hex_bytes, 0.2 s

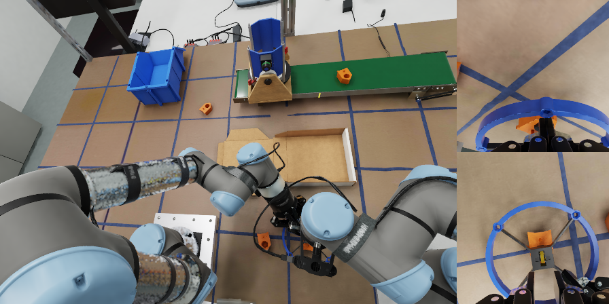R 78 731 64, 0 100 1, -97 0 25, 22. L 46 802 102, 35 81 -47, 79 1 61, 3. Camera 859, -20 89 42, 98 22 0

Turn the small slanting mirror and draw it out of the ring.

80A7FC800800800800BFD7DF7FC7DC800800800FF4
